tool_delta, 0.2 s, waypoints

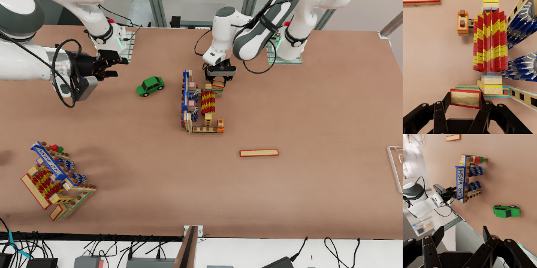R -282 562 440, 59 66 45, -71 70 -9, 82. L 88 838 553, 0 97 -23, -100 1 1, 63. Camera 935, 0 95 32, 100 0 0

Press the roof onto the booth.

R500500500500500500501 L498503504500498501460
